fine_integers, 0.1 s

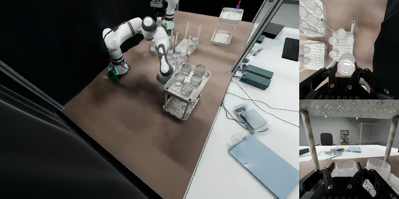R 786 -548 82, 98 -15 -10, -15 -99 0, 81. L 101 92 298, -2 -3 -100, -99 -10 3, 59. Camera 854 -1148 861, -37 44 -82, 83 56 -7
78635,-54829,8241,22545,-1680,20309,8145,10094,9179,29834,23013,-20838,50,5945

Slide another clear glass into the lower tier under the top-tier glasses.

75724,-54395,9370,22504,-1730,20262,8107,14160,8487,34991,23037,-19465,60,1949
